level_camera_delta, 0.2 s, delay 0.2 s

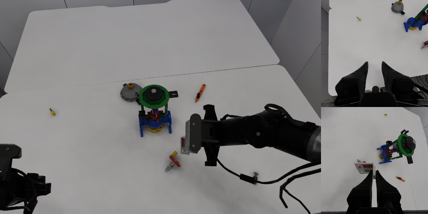R 82 524 296, -49 79 35, 3 -39 92, 5. L -294 514 175, 0 87 50, 100 0 0, 33. Camera 688, 0 80 60, 100 0 0

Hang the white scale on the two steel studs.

R496516499488534523495 L500500500500500500501
